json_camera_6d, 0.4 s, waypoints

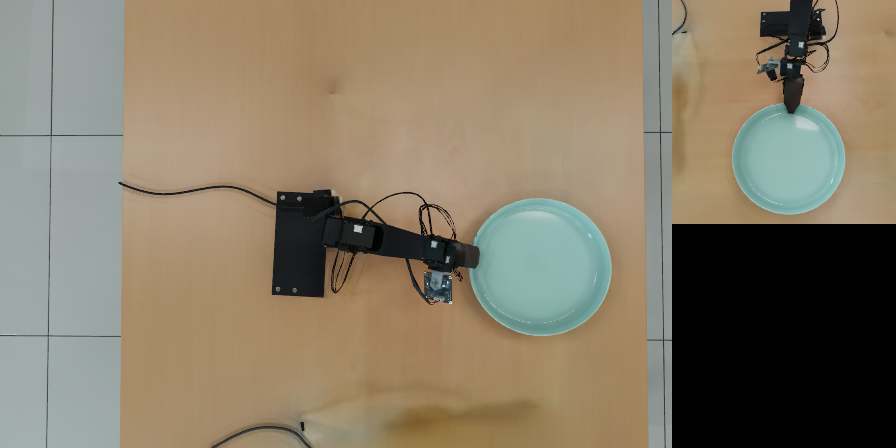R 173 44 672, 58 13 81, -80 -11 59, 4. Camera 706, -3 -2 -100
{"arm": {"position": [0.173, 0.044, 0.672], "rotation": [-0.168, 0.985, -0.043, -0.799, -0.111, 0.591], "gripper": 0.004}}

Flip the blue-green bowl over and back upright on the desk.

{"arm": {"position": [0.180, -0.015, 0.634], "rotation": [0.165, 0.985, -0.054, -0.643, 0.149, 0.751], "gripper": 0.000}}
